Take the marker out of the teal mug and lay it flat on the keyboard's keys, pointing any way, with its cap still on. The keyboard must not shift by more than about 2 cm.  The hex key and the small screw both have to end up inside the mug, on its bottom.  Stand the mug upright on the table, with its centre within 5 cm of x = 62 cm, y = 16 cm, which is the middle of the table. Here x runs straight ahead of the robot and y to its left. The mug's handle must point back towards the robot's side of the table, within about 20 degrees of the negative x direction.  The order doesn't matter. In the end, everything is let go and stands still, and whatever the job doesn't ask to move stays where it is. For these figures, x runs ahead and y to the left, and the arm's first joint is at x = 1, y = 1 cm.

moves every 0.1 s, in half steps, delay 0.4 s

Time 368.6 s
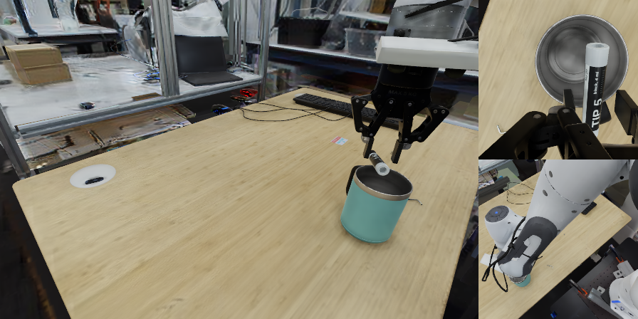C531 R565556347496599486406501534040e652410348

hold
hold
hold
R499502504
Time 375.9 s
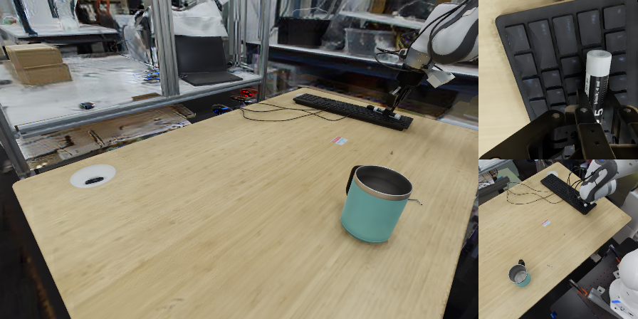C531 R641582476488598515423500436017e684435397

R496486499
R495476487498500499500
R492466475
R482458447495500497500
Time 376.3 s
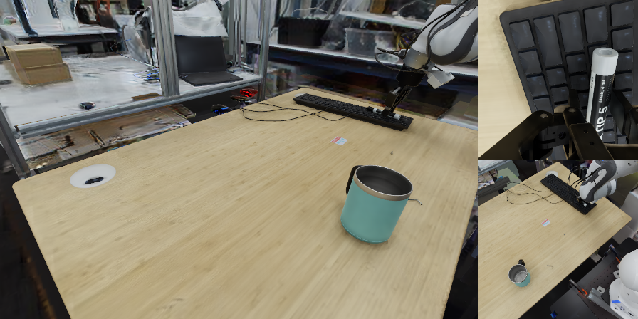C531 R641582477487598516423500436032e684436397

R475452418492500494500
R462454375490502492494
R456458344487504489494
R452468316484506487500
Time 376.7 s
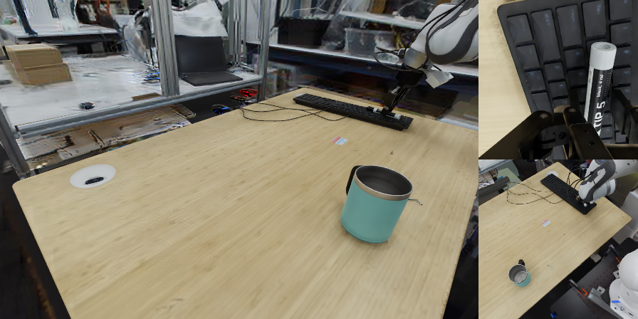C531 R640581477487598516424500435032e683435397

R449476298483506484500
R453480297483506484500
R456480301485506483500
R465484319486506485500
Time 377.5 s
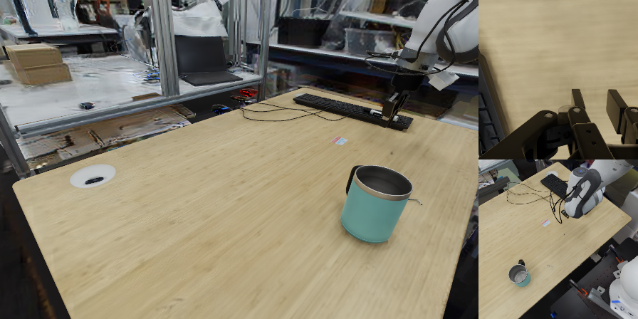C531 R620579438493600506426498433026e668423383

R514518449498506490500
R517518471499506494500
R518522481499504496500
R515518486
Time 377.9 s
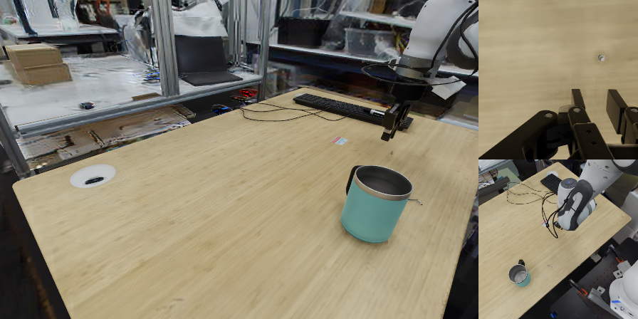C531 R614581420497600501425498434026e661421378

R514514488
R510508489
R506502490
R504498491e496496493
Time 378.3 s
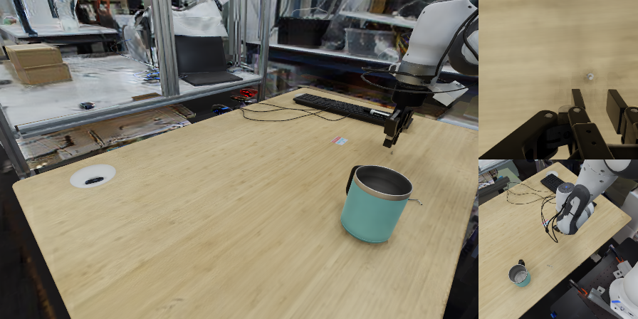C531 R614584416499600500425499434026e658422377

R504498491
R504498491
R504496491
R506496492
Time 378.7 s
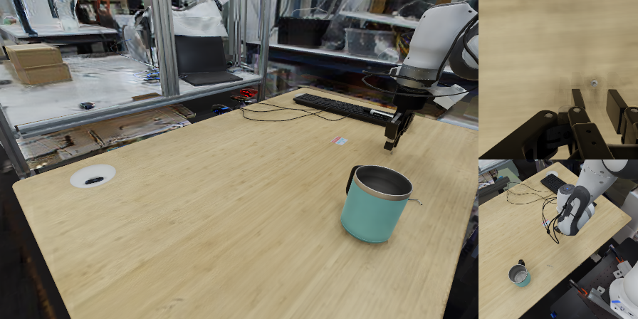C531 R615585416499600499425499434026e657423378

R507496494
R507496496
R504494499
R502494500
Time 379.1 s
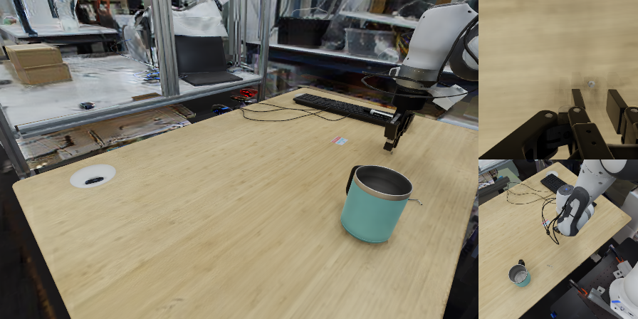C531 R615585415500600500424500435026e657423378

R500494500
R500494500
hold
hold
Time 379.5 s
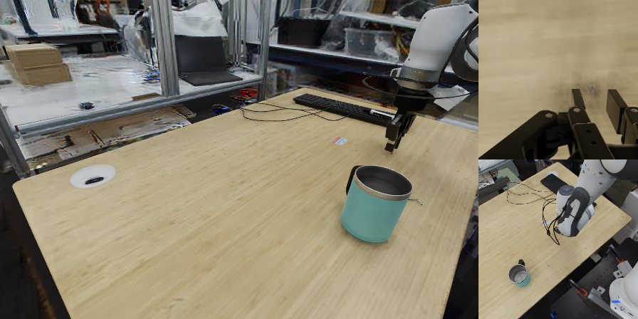C531 R615586415500600499424500435026e657423377

hold
hold
hold
R500506500
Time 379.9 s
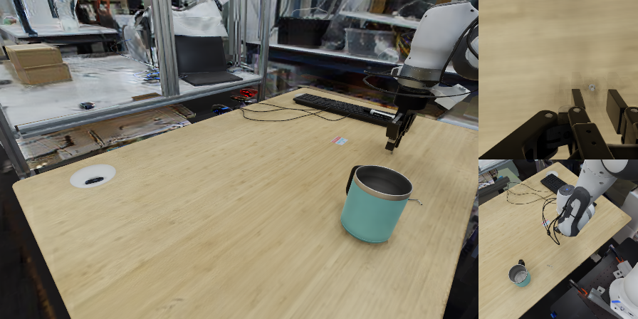C531 R615585415500600500424500435026e657422377

R500512500
R500518500
R500526500
R498526500
R498528500
R496524501
R495520503
R495516505
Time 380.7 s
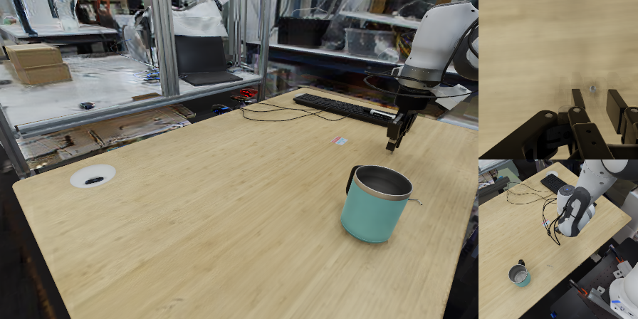C531 R616585415500600500424500435026e657422377

R493514506
R493514506
R493514506
R493514506
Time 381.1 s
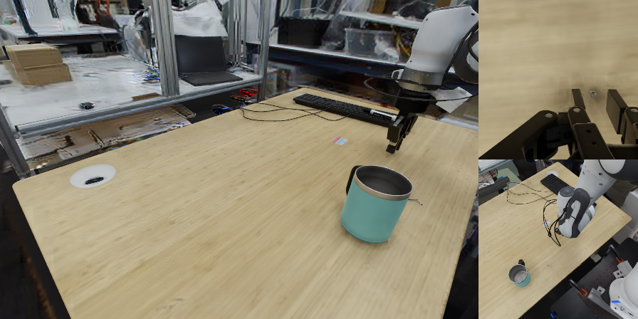C531 R616587414500600500424500435026e656423378

R495512505
R495508505
R497504505
R499500502
R500498502
hold
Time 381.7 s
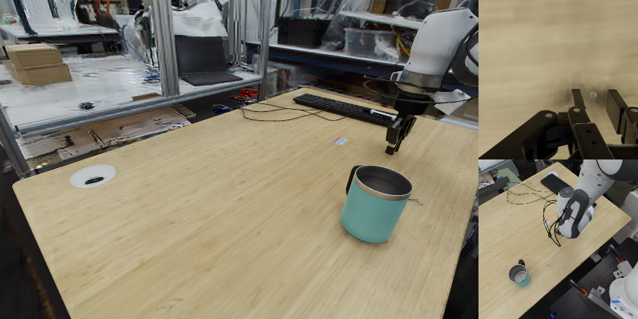C531 R616588414500600500424500435026e655424378

hold
hold
R501498498500500498474
R501498498500500498474
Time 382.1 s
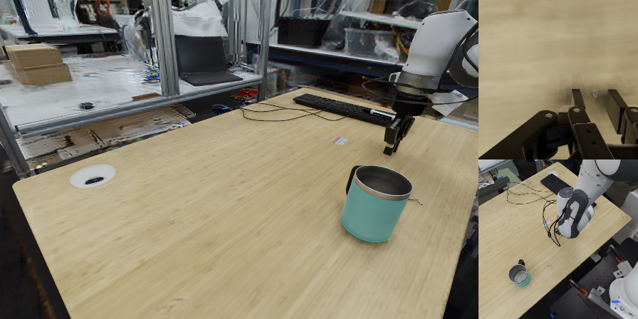C531 R615589415500600500424500435026e655425379

R501498498500500498477
R502498500500500498488
hold
hold
hold
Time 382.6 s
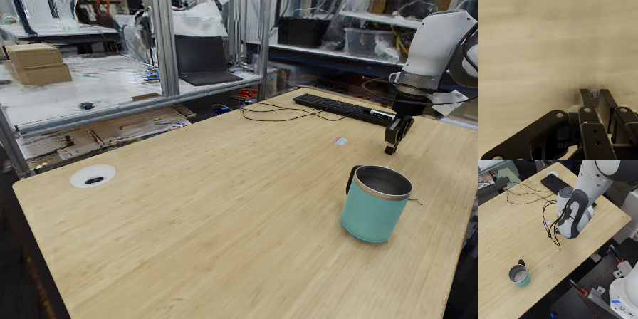C531 R615589415500600500424500435008e655425379

hold
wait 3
R500490498
R499484496
R489464482500496502496
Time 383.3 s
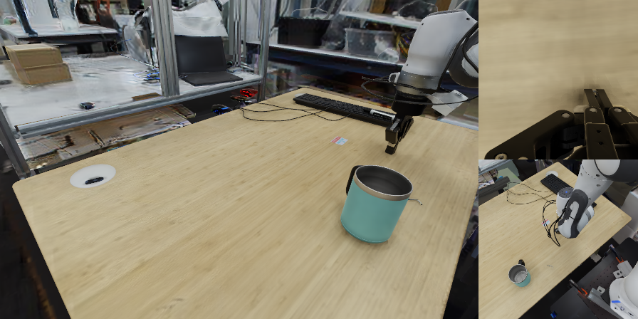C531 R615589415501600500424500435005e655425379

R479446466500492502496
R460422432500484502496
R449404404500476500496
R438390377500468500496
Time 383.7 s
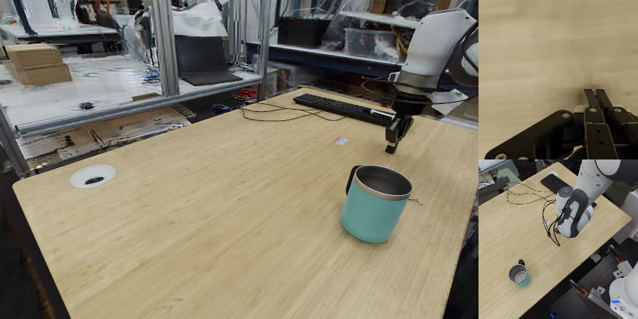C531 R615588415501600500424501435005e655424378

R433384364500466500496
R433382358500464500496
R435384358500464500496
R436394359500462500496
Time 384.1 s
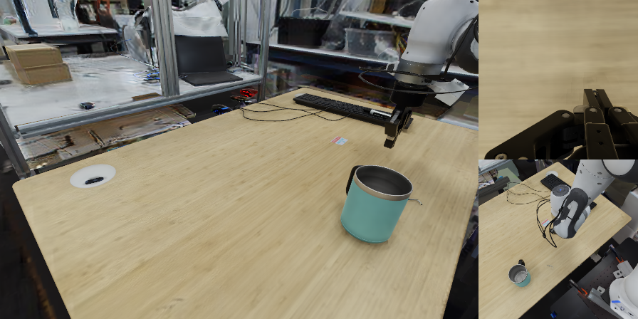C531 R608579408501600500430500429005e657418371

R436402361499460502496
R432428360499460502496
R427448358499460502496
R422480353498460500496
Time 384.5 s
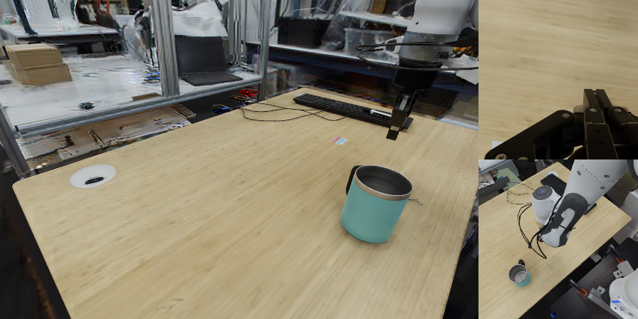C531 R595563388501600500443501418005e660409356

R413502351496460501496
R412514363496466501496
R411524378494470501496
R428528409494478500496
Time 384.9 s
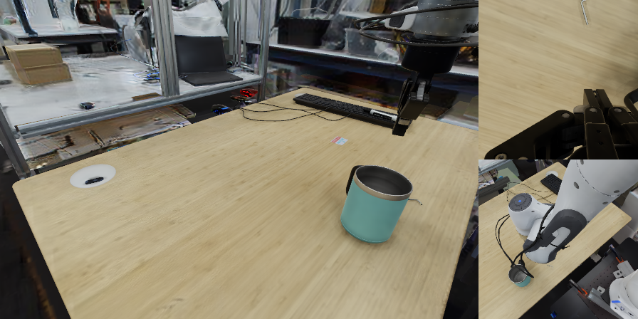C531 R583552367501600502460502408005e662404344

R442528434494484500496
R460522463494490500496
R473516482494496500496
R482512492
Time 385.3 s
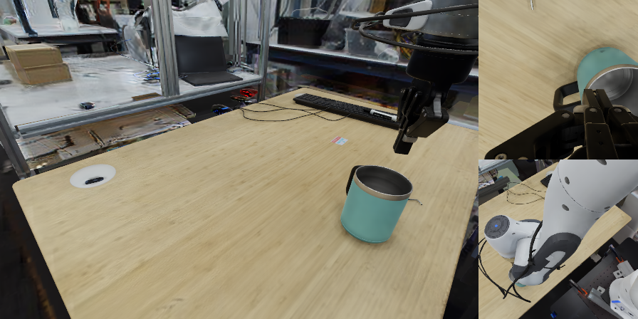C531 R572552346500600503478503403005e658405342

R486508493
R488508495
R490508494
R490508494
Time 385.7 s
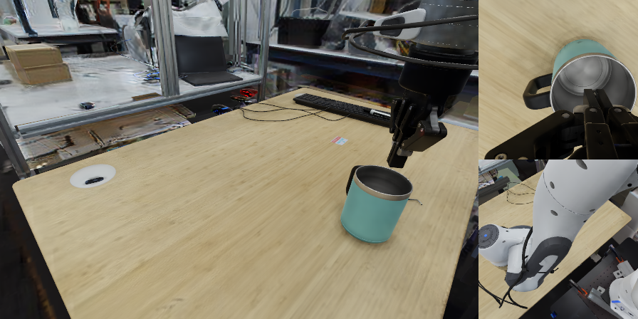C531 R568554341501600502482502402005e653408344

R493506496
R495502497
hold
hold
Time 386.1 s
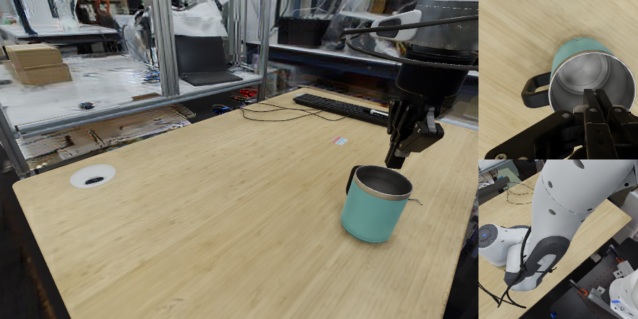C531 R567555340501600501482501402005e652409344

hold
hold
hold
R502508501
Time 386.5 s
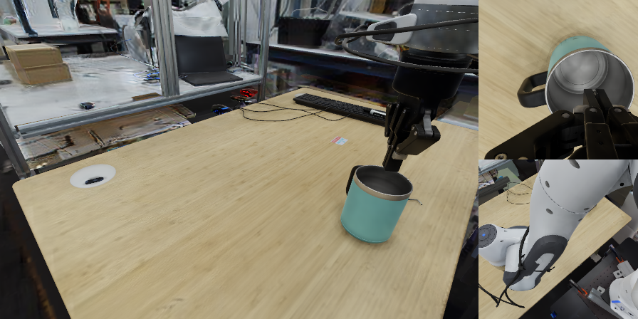C531 R566555340501600500482500402005e651409345

R502516501
R502538500
R500558500
R498576500
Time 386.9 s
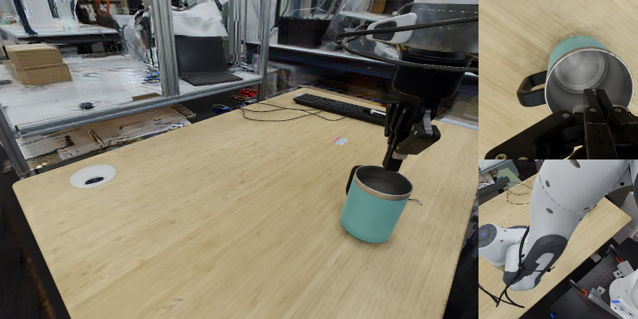C531 R566555340501600500482500402005e651409346

R497586497
R494578493
R490566492
R488544493
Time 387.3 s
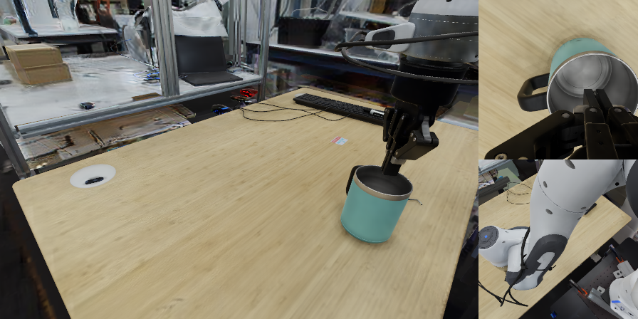C531 R567559341501600500485501401005e649411347

R486528495
R489516497
R491508498
R493506498503504503514
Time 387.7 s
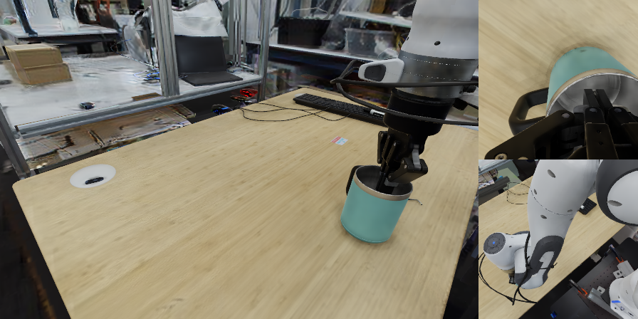C531 R568569340502600499485500401005e643416351

R493504498503504503505
R493504498
R496504499502506501494
R496504499
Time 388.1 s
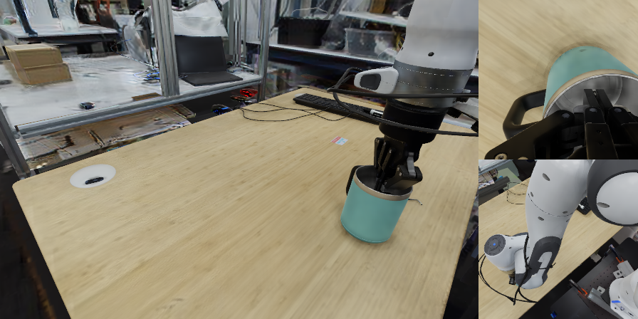C531 R567571340502600499485499401005e641418352

hold
hold
hold
hold
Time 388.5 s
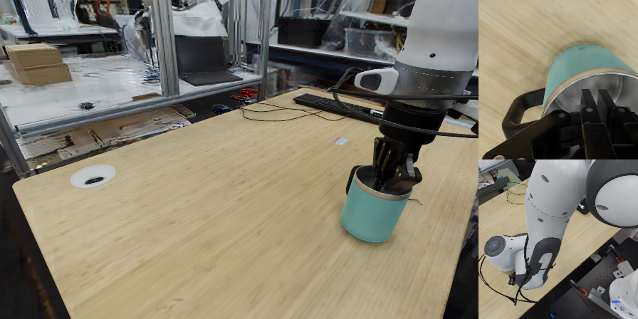C531 R566572340501600500484500401009e640418351

hold
hold
hold
hold
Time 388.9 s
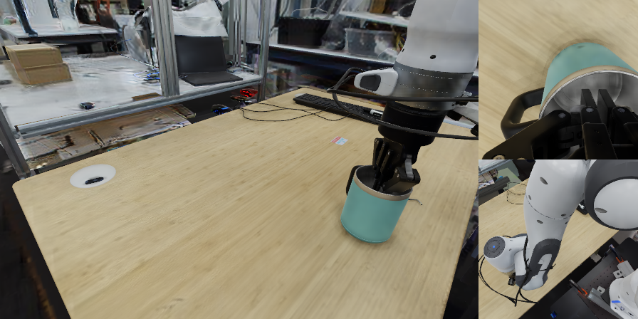C531 R566572340501600500483501402009e640418350

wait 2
R502490500
R502480500
R502456500
R504432501
R519406512
R541390523
R577394543501494496500
R607402557503492495500
R636440573503492495517
R653474583505492495517
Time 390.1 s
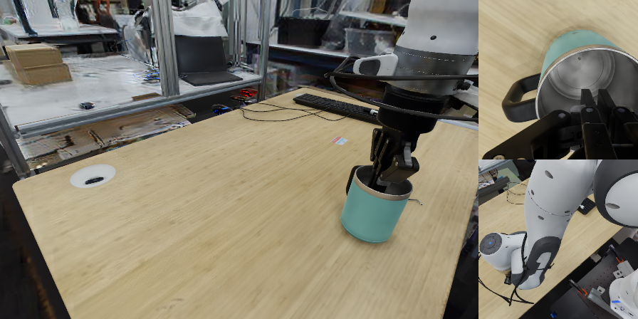C531 R563565340499600499481499402009e644415350

R650522580505492495514
R637558570503490497500
R610594553500492500500
R587618542500490500500
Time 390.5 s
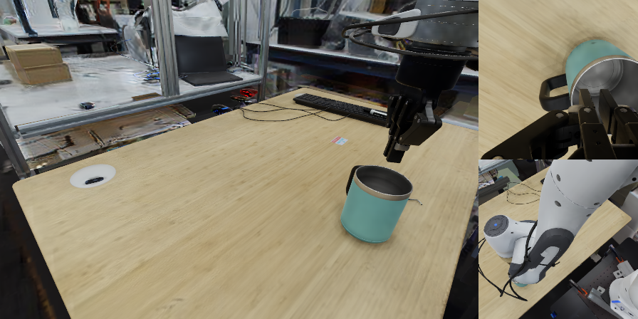C531 R572554348499600499483498401017e656407345

R562626524498494499500
R541628508496496499500
R522608497
R505586497
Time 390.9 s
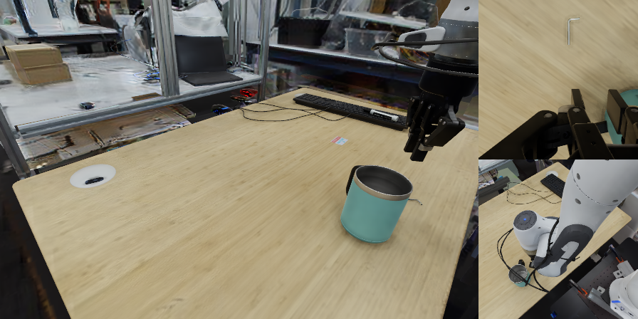C531 R590561359500600502487502401026e659406346

R496560499
R490542501
R490526502
R492516502
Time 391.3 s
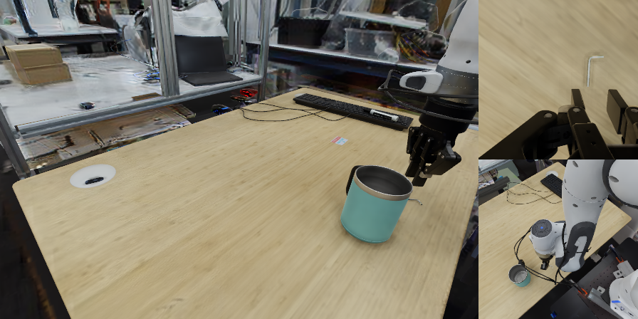C531 R598578362500600500490500401026e649414356

R497508503
R499502502
hold
hold
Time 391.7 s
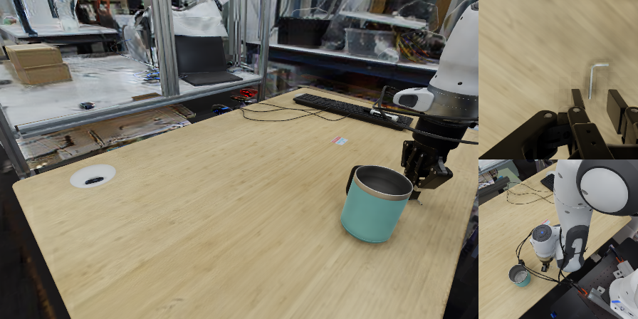C531 R597585362500600500490500401026e642419358

hold
R498504500
R500508500500502500500
R500514498
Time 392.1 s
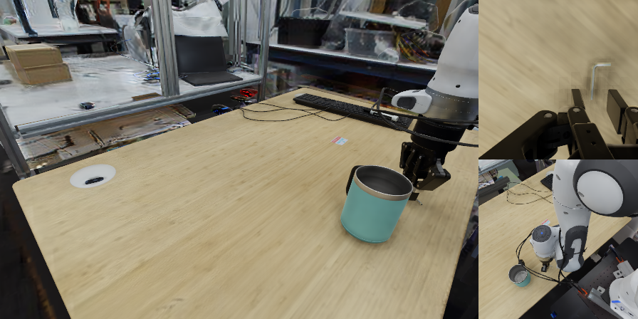C531 R597586362500600500490500401026e641420357

R500520498
R500516498
R498516499
R498512500
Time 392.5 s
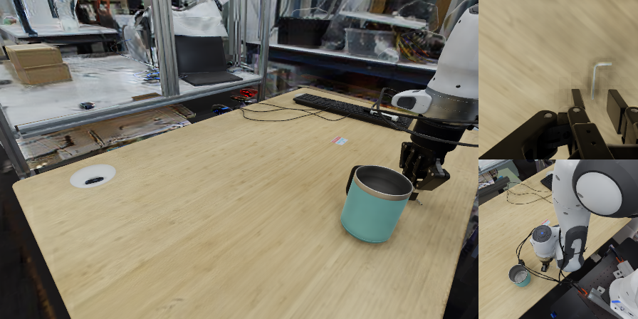C531 R597586362500600501489501401026e641420357

R498510500
R498508500
R500506500
R500504500
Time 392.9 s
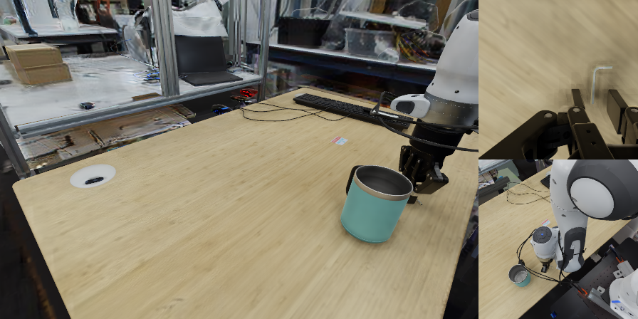C531 R597588362500600500489500401026e639422357

hold
hold
hold
R500504500
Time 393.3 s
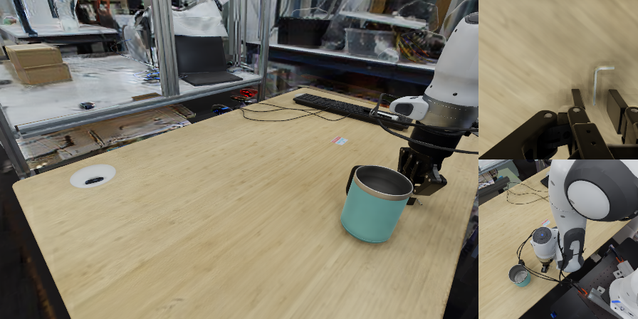C531 R597589362500600500489500401026e638423357

R500504500
R500504500
R500504500
R500504500
R500504500
R500504500
R500504500
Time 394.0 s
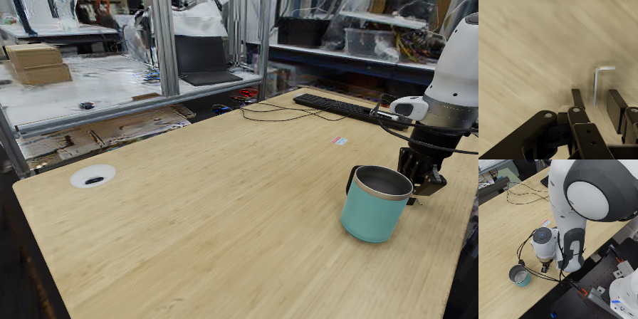C531 R597589362500600500489500401026e638423357

R500504500
R500504500
R500504500500502500474
R500504500500502498474
R500504500500502498477
R503504503500502498488
R503504503500502498494
R503504503500500498494
R503504503500500498494
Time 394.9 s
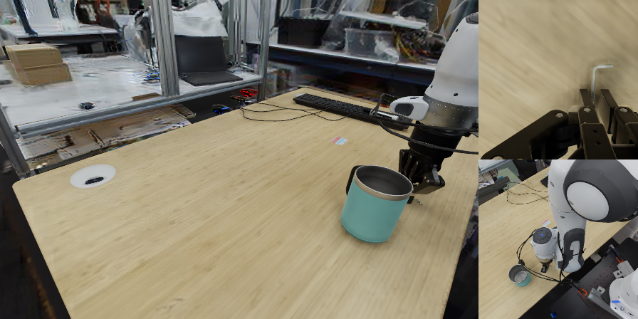C531 R596589361500600500489500401009e638423357

R503504503
R503504503
R503504503
R503504503
R503498503
R502492501500502498494
R495468497500510498494
R488446493500520498494
R473406484500536498494
R464370478501550498494
R457336470503566497494
R459318461505578495494
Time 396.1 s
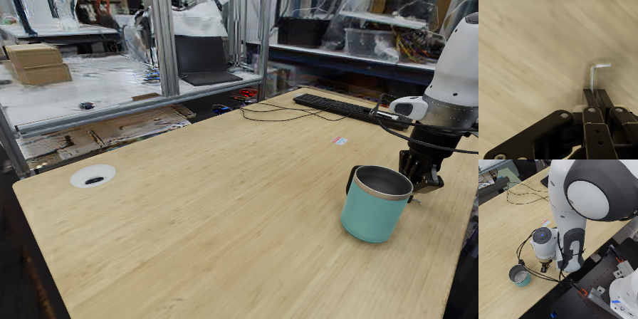C531 R596589361499600499486499401006e639422357

R461324452505584495494
R462338448505588495494
R456380447505588495494
R445420446502588493494
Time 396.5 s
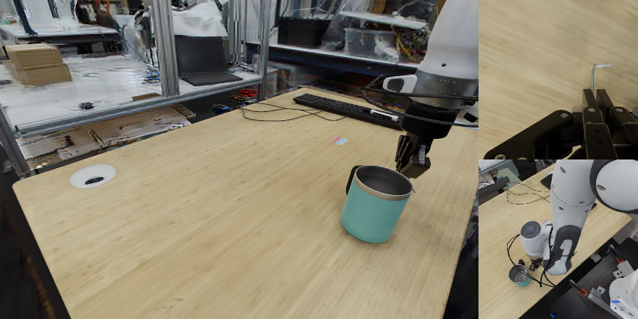C531 R585575357498600497461497408006e647415355

R445468446500578494494
R446504448497570495494
R459524459497552495494
R471534474498538492494
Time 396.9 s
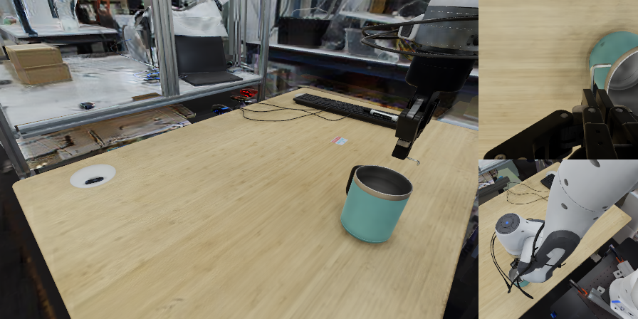C531 R575554350498600500425498434006e657406342

R485526489498522492494
R495514497500510494494
R502502501501504496494
R507494502
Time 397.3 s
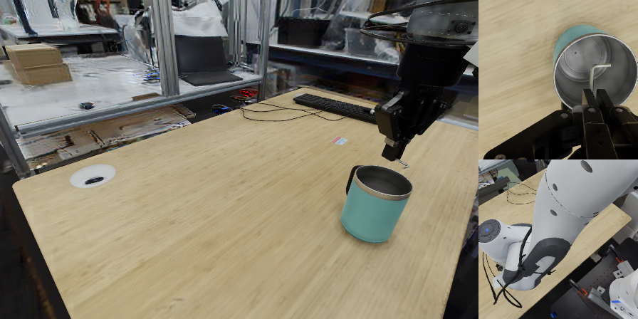C531 R566552342497600500407498462006e654407341

R509490502
R511490501
R511490501
R510490499
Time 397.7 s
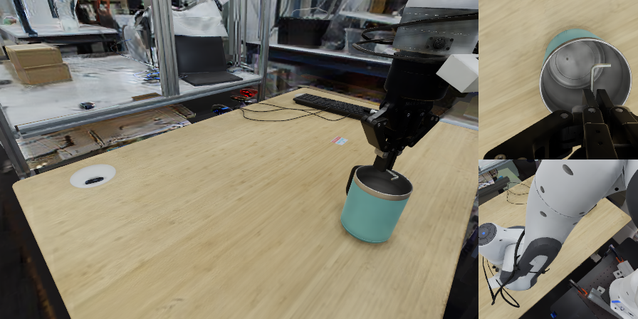C531 R564556341499600498405498469006e649410343

R506490500
R506492500
R504494501
R504498501
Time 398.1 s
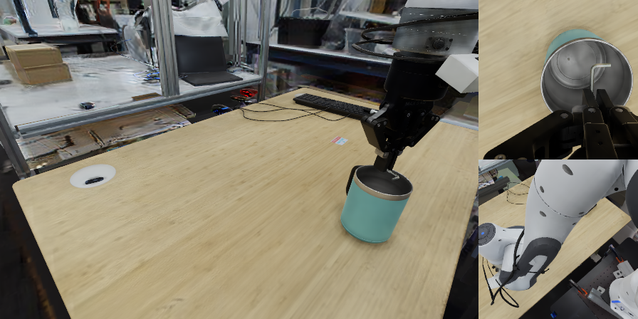C531 R564556341500600499405499469006e649410343

R504502499
R506504499
R506504499
R504502499
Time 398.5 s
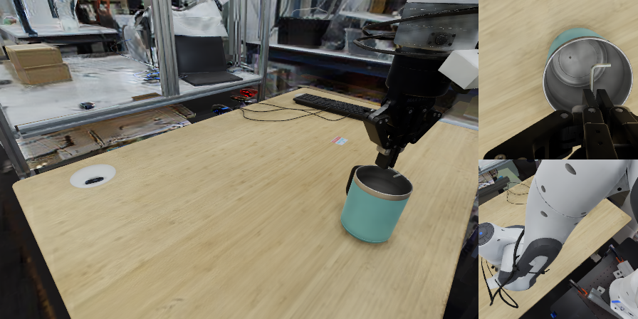C531 R564555341500600500405500469006e650409342

hold
hold
hold
R498514500
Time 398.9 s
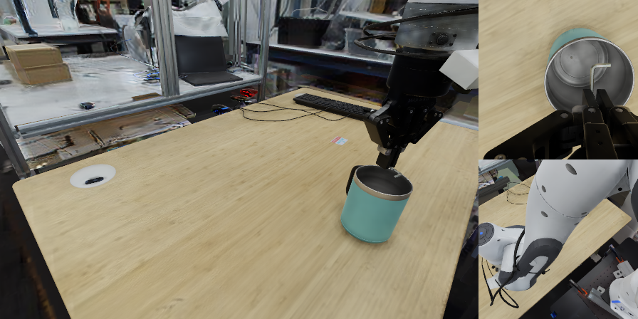C531 R565555341500600500405500469006e650409342

R498528499
R498558499
R493586498
R491594496
R488594495
R484574496
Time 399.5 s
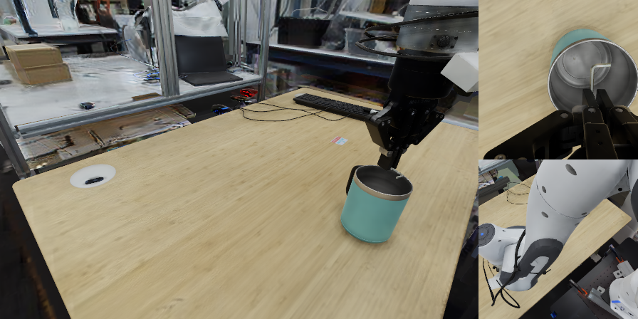C531 R566556341501600500405501469006e650410343

R479554497
R475534498
R475520498
R477514500500500502514
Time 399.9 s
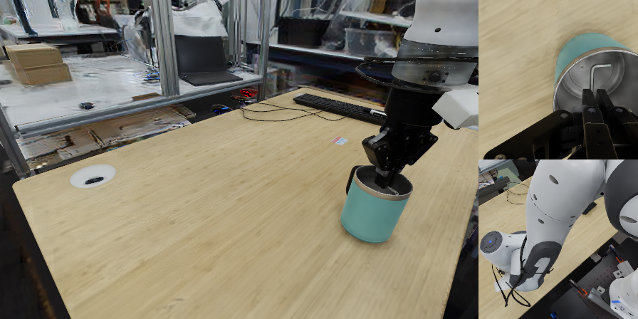C531 R567566341501600500405501469006e644414345

R479514499500500502505
R480514501500498502505
R482514501
R484514500
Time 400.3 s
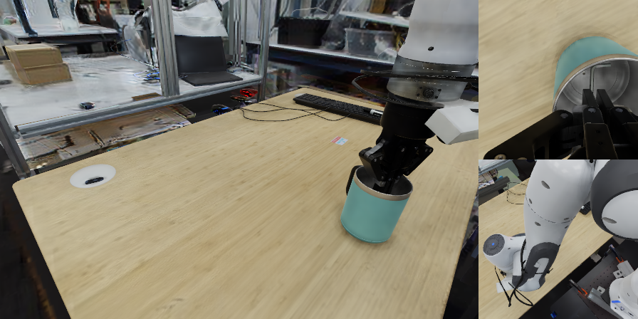C531 R567570341501600500405501469006e641416346

R487512499
R493508498
R496504499
hold
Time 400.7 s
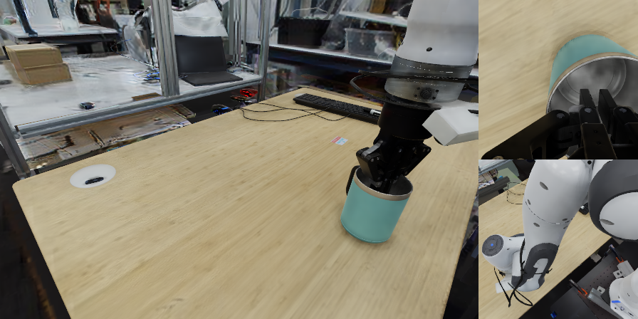C531 R566570341501600500405501469011e640417346

hold
R502496500
R502496500
R502496500
